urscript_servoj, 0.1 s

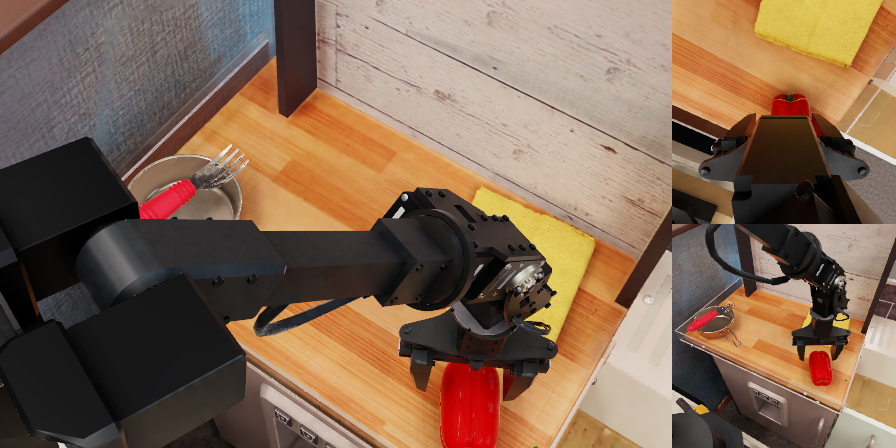R joints -17 7 33 2 50 -49, 258 -82 61, -1 0 -100, 50 -87 0, 52. Camera 19 -147 614, 43 33 -84, 60 -80 0
servoj([-0.3049, 0.1300, 0.5807, 0.0396, 0.8674, -0.8528])
rq_move(7)

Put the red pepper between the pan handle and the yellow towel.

servoj([-0.3157, 0.1295, 0.5715, 0.0485, 0.8668, -0.8590])
rq_move(2)
